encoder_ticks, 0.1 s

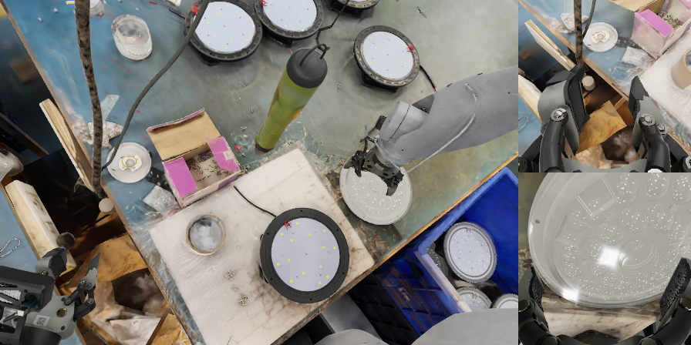R joints 38 -67 -86 -107 134 27 -5, 291 -318 8, -15 -8 -99, -87 -47 17, 119. L joints 85 -12 -65 -101 31 -25 5, 442 302 159, 65 -64 -40, -70 -71 0, 39. Camera 329 166 748, 14 -31 -94, -53 -82 19
2475,1288,1065,827,3574,2350,1992,119,3011,1914,1309,900,2396,1761,2110,39

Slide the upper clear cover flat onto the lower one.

2487,1288,1065,823,3575,2353,1994,119,3011,1914,1309,900,2396,1761,2110,38
